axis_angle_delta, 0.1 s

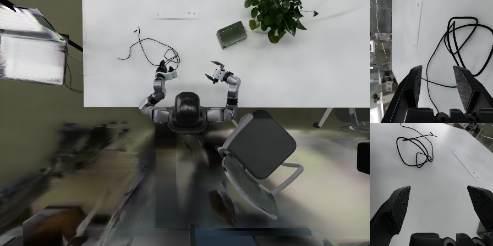R 275 -127 141, 52 78 -34, 84 -41 34, 74. L 301 132 138, 82 -12 -57, -58 -17 -80, 40. Camera -4 17 1333, -3 0 -100, 0 -100 0

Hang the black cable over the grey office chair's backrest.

right position: 2.6 4.9 -1.3; rotation: -0.59 -0.18 0.79 14.1; gripper: 7.0
left position: 0.2 5.2 0.6; rotation: 0.45 0.03 0.89 6.0; gripper: 4.1
